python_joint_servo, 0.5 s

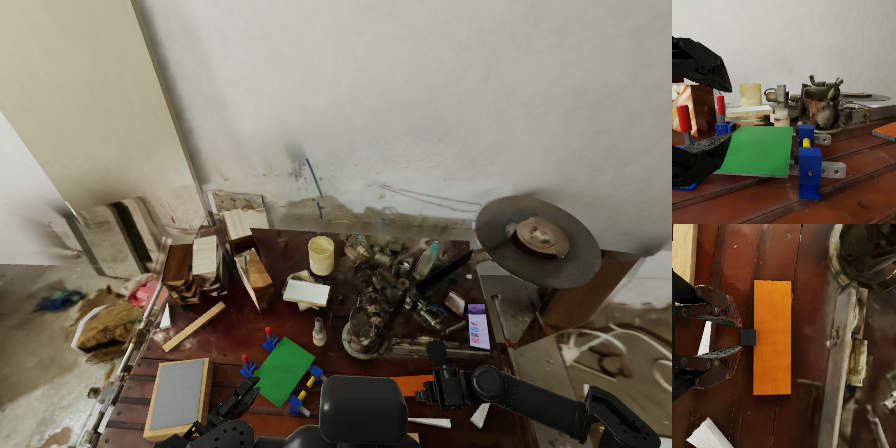R joints -95 -84 114 -144 -137 29 -65, 261 -236 70, 20 3 -98, 13 -99 0, 25. L joints -75 131 -136 -139 -51 -3 32, 244 284 136, 85 -47 -25, -22 11 -97, 53. Camera -92 34 1226, 68 4 -74, 7 -100 1
right.servo_j([-1.651, -1.462, 1.991, -2.512, -2.394, 0.511, -1.133])
right.gripper.move(0.025)
left.servo_j([-1.306, 2.285, -2.369, -2.434, -0.885, -0.061, 0.558])
left.gripper.move(0.053)

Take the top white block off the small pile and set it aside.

left.servo_j([-1.334, 2.283, -2.059, -2.668, -0.553, 0.021, 0.069])
left.gripper.move(0.094)
